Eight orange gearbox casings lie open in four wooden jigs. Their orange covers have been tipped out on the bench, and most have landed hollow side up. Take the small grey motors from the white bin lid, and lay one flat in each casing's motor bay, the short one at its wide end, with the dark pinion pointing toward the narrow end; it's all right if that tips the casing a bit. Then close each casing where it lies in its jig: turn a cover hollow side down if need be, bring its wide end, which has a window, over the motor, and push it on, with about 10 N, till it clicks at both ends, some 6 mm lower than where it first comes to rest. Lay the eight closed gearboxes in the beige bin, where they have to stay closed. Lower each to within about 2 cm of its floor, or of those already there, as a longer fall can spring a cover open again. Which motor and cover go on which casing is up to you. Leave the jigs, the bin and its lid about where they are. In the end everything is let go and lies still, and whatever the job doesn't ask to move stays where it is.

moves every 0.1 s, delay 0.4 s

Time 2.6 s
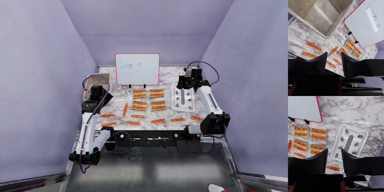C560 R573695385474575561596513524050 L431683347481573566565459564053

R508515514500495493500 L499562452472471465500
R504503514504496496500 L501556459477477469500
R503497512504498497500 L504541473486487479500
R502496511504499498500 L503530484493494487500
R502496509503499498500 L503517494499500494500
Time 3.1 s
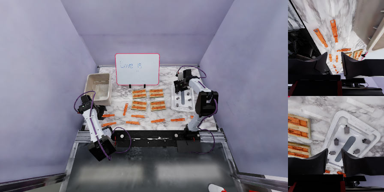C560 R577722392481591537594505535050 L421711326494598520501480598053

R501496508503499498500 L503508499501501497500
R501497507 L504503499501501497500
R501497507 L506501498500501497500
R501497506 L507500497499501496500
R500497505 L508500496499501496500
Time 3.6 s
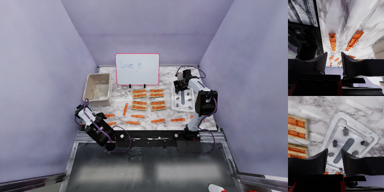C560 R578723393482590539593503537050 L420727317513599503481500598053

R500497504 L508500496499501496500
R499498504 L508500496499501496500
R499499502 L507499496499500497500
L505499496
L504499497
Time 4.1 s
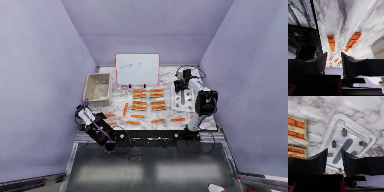C560 R579722394483590540593501537050 L419727318513599504482499598053

L502499498
hold
hold
hold
hold
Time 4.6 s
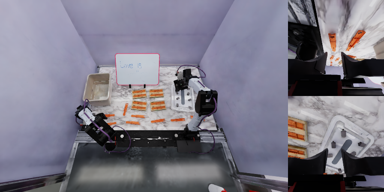C560 R579722395483590541593501537050 L421727317516599503482500598053

hold
hold
hold
R499505500 L499505500
R498509500 L499510499
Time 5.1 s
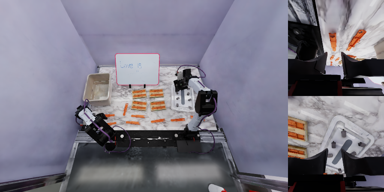C560 R579722395483590541593501538050 L421727317516599503482500598053

R497518500499499500500 L499519498
R496527498 L498526499
R496530496 L496526500
R497529493 L494523502502501502500
R498519494 L491514505502501503500
R500512496 L491508505502501503500
R500508495 L493504505502501503500
R501508494 L494502504502501503500
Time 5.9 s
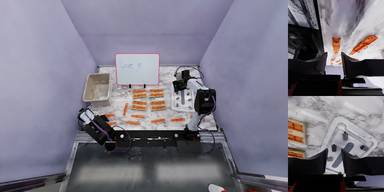C560 R577727396482590541592501539050 L424734314519598501481503598053

R501509492 L495502503
R501509492 L496502502
R501508492 L497501501
R501505495 L498501501
R500502498
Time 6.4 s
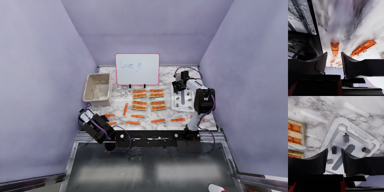C560 R577729397482589542592500539050 L422736315517598502481501598053

hold
hold
hold
hold
R500500500500500501479 L501500499499500500479
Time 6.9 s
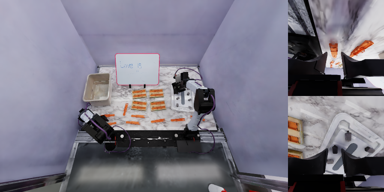C560 R577731395482590540592501539050 L421737316516599504481499598053

R500500500500500501479 L501500499499500500479
R500500500500500501485 L500500499499500500484
hold
hold
hold
hold
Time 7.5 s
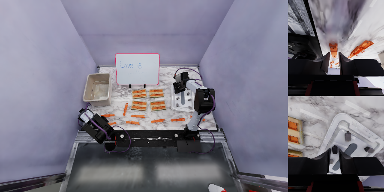C560 R577731395482590540592501539030 L421737316516599504481499598033

R501500500500500500483 L501500500500500499483
R501500500500500500483 L501500500500500499483
R500500500500500500475 L501500500500500499472
R500500500500500500481 L501500500500500500478
R500495500500500500482 L500496500500500500479
R500491500500500500482 L500492499500500500479
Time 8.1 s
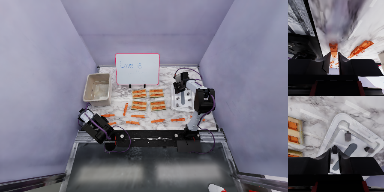C560 R577731395482590540592501539022 L421737316516599504481499598025

R499480500500499500490 L500483501
R497469500 L499475503
R483463501501492501490 L496474513
R470459504503486502490 L496478519
R444466504505474504490 L499493518
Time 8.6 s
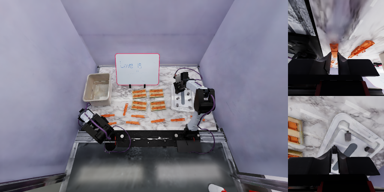C560 R577731395482590540592501539019 L422736315517599503481500598022

R425472502505465506490 L499504516
R413479502505458507490 L498513511
R409486503505456508490 L496517510502498501490
R409493503504455508490 L497516508502498501490
R410496500503455508490 L497513507502499501490
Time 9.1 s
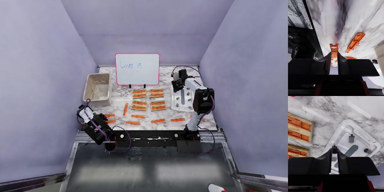C560 R569725396477590537587502550019 L421731319516599502484501599022

R410494500503454508490 L496508507503499502490
R409490500504454508490 L497504507503499502490
R410490498504454508490 L498502505503499502490
R412492493503453508490 L499500505
R426499489501459507490 L499500504502499501520
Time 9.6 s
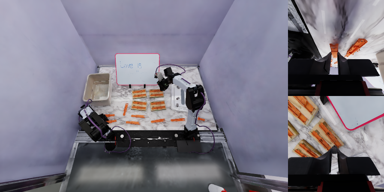C560 R535724398454586523551504586019 L421736320518598500483503598022

R439505485499464506490 L499500504502499501520
R464511481497475503490 L499499504502499501519
R481511482497483502490 L500499503
R493506483497490502490 L500494502
R495498488498493503490 L501489501
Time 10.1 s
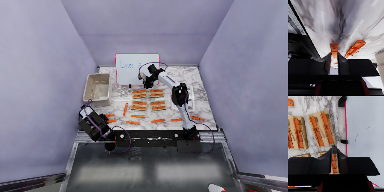C560 R503723402441581504506500600019 L421737321517599501482502598022

R495497489498494503490 L501478500
R494494491499495503490 L501467500
R495493492499496503490 L500465501
R495493492498496503490 L501469500
R495493492498496502490 L505481497498500497500
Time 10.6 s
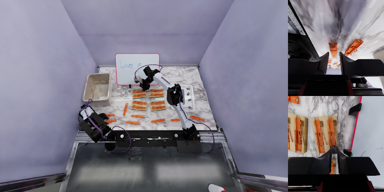C560 R495730400441580491488501599019 L421736321515599503481500598041

R495493492499497502490 L505489496497501496500
R496494494 L503493498498501497500
R496495497 L501493500
R498495498 L500494501
R500495500 L499494502
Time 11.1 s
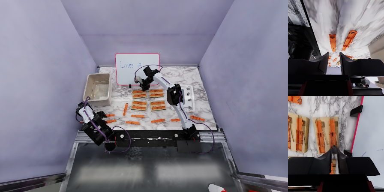C560 R495730399440579490486502599019 L420727322513599504481498598041

R501496501 L499495501
R501496501 L500497500
R500496501
R500496501
R500496501
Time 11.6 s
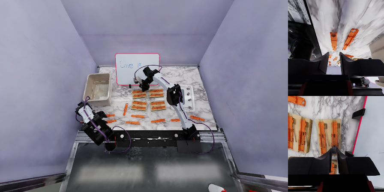C560 R494729397439579488484503599019 L420726322515599503481500598041

R500496501
R500496501
R500496501
R500496501
R500497501
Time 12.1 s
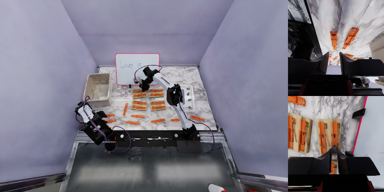C560 R494729397439579488484503599019 L421725322516599502482501598041

R500497501
hold
hold
hold
hold
hold
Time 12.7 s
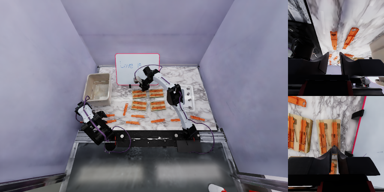C560 R494728397439578488484502599019 L421725322516599502482501598041

hold
R502504501500500501490
R503507501
R503508501501500502490
R503506503
R503502504502500503490
R503502505
R504502505
R504502504
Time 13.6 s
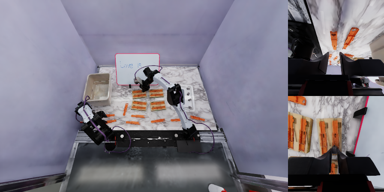C560 R494730396439579488484503599019 L421725322516599502482501598041

R506502504
R507502504
R507502504
R506502504
R504502503
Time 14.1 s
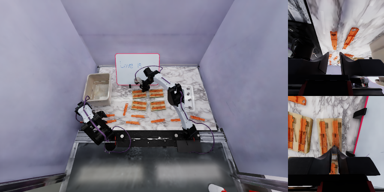C560 R494730396439578489483501599019 L421725322516599502482501598041

R503502503
R503502502
R503502502
R503502502
R502502502
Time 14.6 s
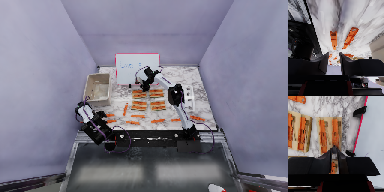C560 R495730397438578489484501599019 L421725322516599503482500598041

R501502501
hold
hold
hold
hold
hold
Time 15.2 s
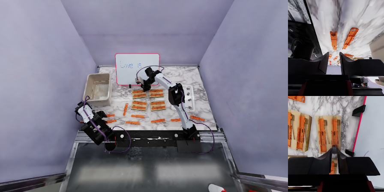C560 R496730397437577489483501599019 L421725322516599503482500598041

R499501499499500500518
R500501500499500500518
R500501500499500500517
hold
hold
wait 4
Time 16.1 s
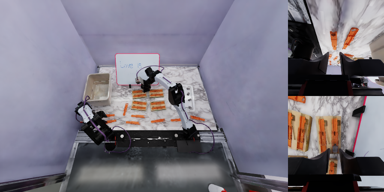C560 R496730397437577489483501599035 L421725322516599503482500598041

R500497500
R500493499
R501482499
R502474499
R516470500497506497500
R529471500496511494500
R556479501492522490514
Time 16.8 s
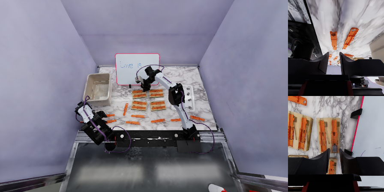C560 R496727398437577489483500599035 L421725322516599503482500598041

R577473506493531488514
R592471510495539487510
R597473514497542486500
R597485516498544486500
R594497518498544486500
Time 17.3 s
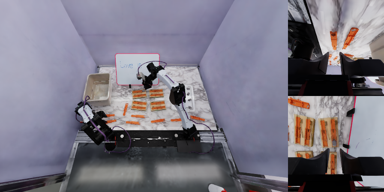C560 R503718399438578492492504600044 L421725322516599503482500598041

R595507517497545486500
R595509518498545487500
R594512518499545487500
R593515517500545488500
R580521515501539489500
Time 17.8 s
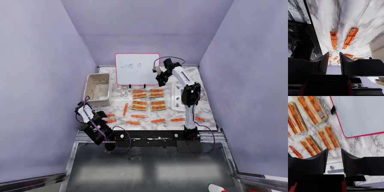C560 R538711404451586513540509591049 L421725322516599503482500598041

R569526513502534490500
R546529510503523492500
R528531509504515493500
R515529507504508495500
R510528507504505495500
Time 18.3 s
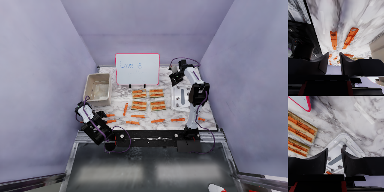C560 R572719408472593526580508559049 L421725322516599503482500598041

R509521507503504496500
R508517506503504496500
R508514504501504496500
R508514501500504496500
R508513499499504496500
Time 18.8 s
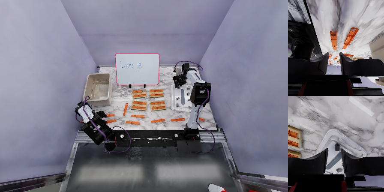C560 R580728409479593530588504548049 L421725322516599503482500598041

R507513499499504496500
R507513498499504496500
R507513498499504496500
R507512498499503496500
R505508500499502497500
R503504501
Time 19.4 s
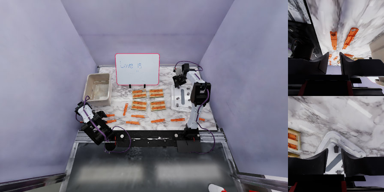C560 R580728411479592533588503548049 L421725322516599503482500598041

hold
hold
hold
hold
hold
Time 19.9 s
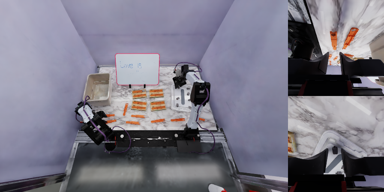C560 R582732410483593532589501545049 L421725322516599503482500598041

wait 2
R500498499500496500500
R500498499500493500500
R500498499500493500488
R499498498500494500488
R499498498500496501483
R499498498500497501491
R498498498500497502477
R498498498500497502483
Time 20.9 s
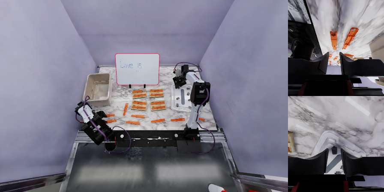C560 R582732411483593532588499547042 L421725322516599503482500598041

R498498498500498501475
R499499498499498501481
R499494498499499501482
R499489498499499501482
R497477498
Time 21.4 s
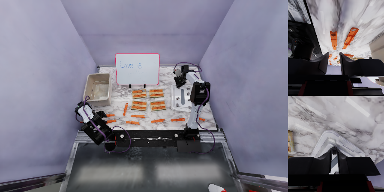C560 R582732411482593532587500549019 L421725322516599503482500598041

R496466499500499500490
R480461498503493501490
R465462495504486502490
R440470486505477504490
R419475482506469506490
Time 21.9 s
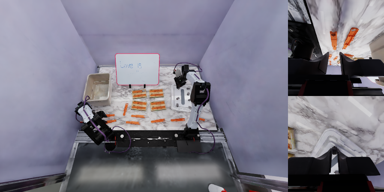C560 R582732409481594529586502551019 L421725322516599503482500598041

R408481479506464507490
R406487476505463508490
R409490476505463508490
R411492476505463508490
R411493476505463508490
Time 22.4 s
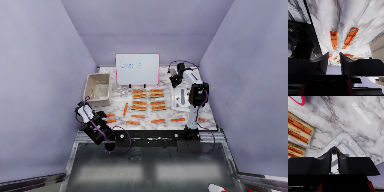C560 R569724407474593526577503564019 L421725322516599503482500598041

R410494477505463508490
R408495480505463508490
R409499478503463508490
R420505479502467507490
R431510479501471506490
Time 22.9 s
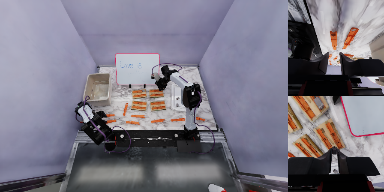C560 R531721395455589512534505594019 L421725322516599503482500598041

R455515483500480504490
R472517489500487503490
R486513494500493502490
R491507498500497502490
R492505499
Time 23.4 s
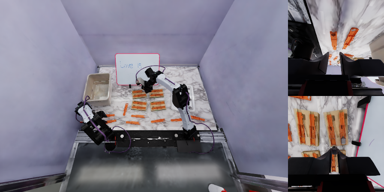C560 R500723388446584494492501600019 L421725322516599503482500598041

R492505498
R493506498
R493506498
R493506498
R494506497
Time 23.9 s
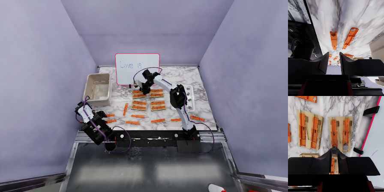C560 R497726387446584490484501599019 L421725322516599503482500598041

R495505497
R497503497
R498501499
hold
hold
hold
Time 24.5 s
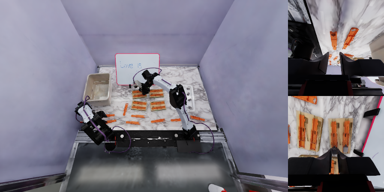C560 R495727386445583490483501599019 L421725322516599503482500598041

R501502501 L500499500499500507500
R501505501500500501490 L501498500498500514500
R502508501499500502490 L501495500495499530500
R503511501 L500493498492497543500
R503507502 L499501495490494545500
R503503504 L493509490490488543500
R504501504 L486522488492484533500
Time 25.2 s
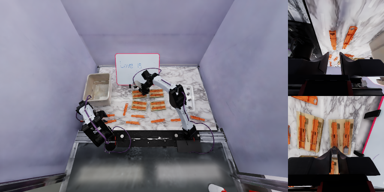C560 R495728386445583489483502599019 L422724323510599503485499599041

R505501504 L482530488494484524500
R507501503 L483529491498487516500
R508501503 L487526498501491511500
R509501503 L491517502503495508500
R510501503 L492512502503497506500
